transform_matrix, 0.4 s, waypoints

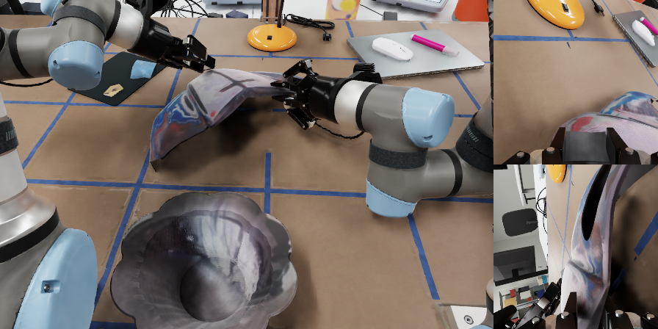R 507 -15 87, 67 65 -34, -33 -15 -93, 22. L 610 150 77, 37 -70 -61, -44 -71 55, 39. Camera -68 11 481, 68 5 -73, 6 -100 -1
right matrix: 0.662 -0.331 0.673 0.507 -0.741 -0.150 0.655 -0.015 -0.115 -0.932 -0.344 0.087; gripper: 0.022
left matrix: 0.819 -0.441 0.366 0.610 -0.069 -0.710 -0.700 0.150 0.569 0.549 -0.612 0.077; gripper: 0.039

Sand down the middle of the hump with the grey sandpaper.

right matrix: 0.662 -0.330 0.673 0.507 -0.741 -0.150 0.655 -0.015 -0.115 -0.932 -0.344 0.087; gripper: 0.000
left matrix: 0.774 -0.479 0.414 0.596 -0.105 -0.742 -0.662 0.138 0.624 0.469 -0.625 0.086; gripper: 0.000
